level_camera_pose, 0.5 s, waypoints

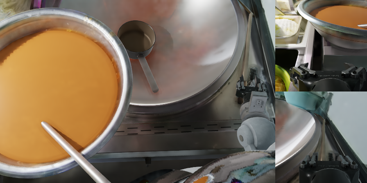R 404 857 408, 26 48 84, 96 -19 -19, 42. L -441 828 29, 0 58 81, 100 -3 3, 102. Camera 952, 0 93 38, 100 0 0
R601714352526548584596481481042 L390707257500558581600497503102

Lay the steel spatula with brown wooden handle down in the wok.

R605735362529548583596481478041
